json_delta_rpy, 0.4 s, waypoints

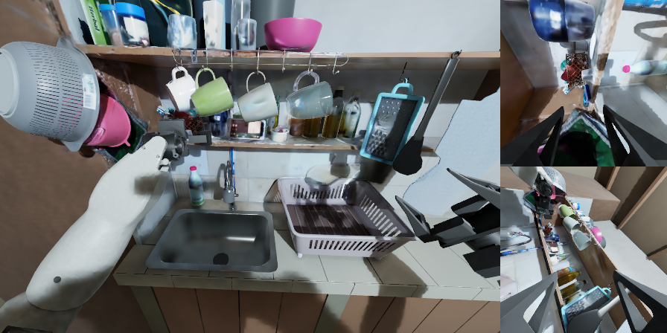R 425 -267 562, 51 69 51, -27 -44 86, 89. L 702 297 574, 96 24 -16, -16 -3 -99, 62. Base. Camera 145 59 742, 90 0 -44, 1 -100 1

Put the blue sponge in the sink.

{"right": {"position": {"x": 0.1, "y": -0.1, "z": 0.0}, "rotation": {"roll": 0.1, "pitch": 0.0, "yaw": -0.1}}, "left": {"position": {"x": 78.3, "y": 94.5, "z": -46.0}, "rotation": {"roll": 1.2, "pitch": -3.5, "yaw": 2.7}}, "base": {"forward": 0.4, "left": 0.0, "turn_left": 0.0}}
